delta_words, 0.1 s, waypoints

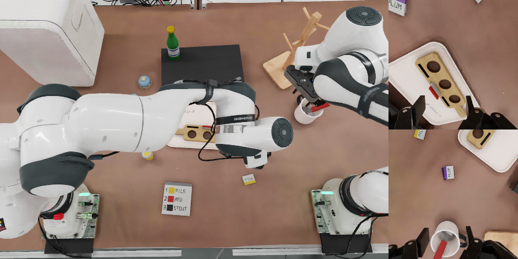R 359 774 407, 0 100 0, -58 0 81, 58. L 101 875 287, -29 93 24, -50 7 -86, 61. Camera 1037, -1 94 35, 100 2 0

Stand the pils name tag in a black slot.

R right 0 tipaway 0 open 1 L right 73 down 57 near 59 tipaway 7 cw 24 tipleft 8 close 1
